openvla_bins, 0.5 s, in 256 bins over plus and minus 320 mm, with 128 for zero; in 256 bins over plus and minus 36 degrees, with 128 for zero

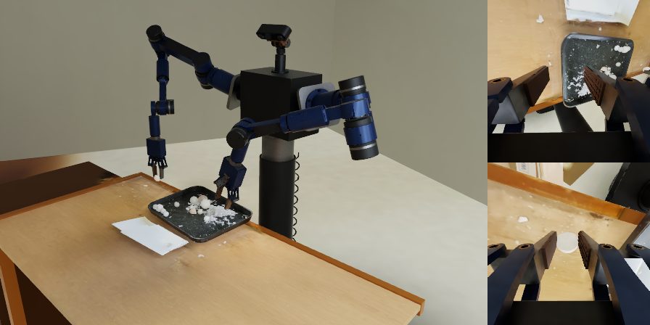R -408 60 2049, 0 94 34, 87 17 -46, 31. L -76 139 1551, -26 76 59, -62 -60 51, 49. Base. Camera 846, 0 -94 -34

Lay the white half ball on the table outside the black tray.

128 133 130 128 126 127 80 128 128 128 128 128 128 170 128 128 128
